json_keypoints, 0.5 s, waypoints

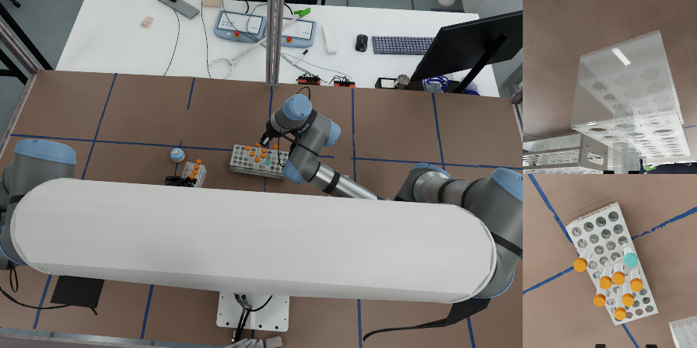R 508 3 278, 18 33 -93, -89 46 -1, 36. L 387 291 112, 70 -47 -55, 55 83 -1, 15. Camera -151 -27 1394, 42 3 -91, 7 -100 0
{"right": {"points": [486.5, -36.7, 389.6, 533.4, -10.0, 278.7, 483.3, 16.0, 278.2]}, "left": {"points": [303.6, 346.6, 177.7, 396.7, 305.2, 111.9, 377.4, 276.0, 112.3]}}

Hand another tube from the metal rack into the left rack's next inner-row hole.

{"right": {"points": [457.4, -65.5, 361.9, 528.0, -14.8, 274.5, 482.5, 17.9, 274.7]}, "left": {"points": [305.0, 345.1, 170.8, 393.6, 297.9, 104.2, 382.5, 281.2, 104.4]}}
